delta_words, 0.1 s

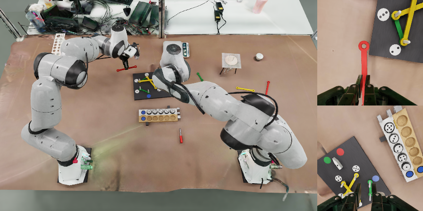R 14 1093 705, -13 99 11, -41 4 -91, 23. L -226 1199 905, -1 100 -2, 27 -2 -96, 9. Camera 1286, 0 89 45, 100 0 0

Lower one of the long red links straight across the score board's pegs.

R right 0 tipaway 0 close 1 L right 26 up 9 near 25 tipaway 1 ccw 5 close 9
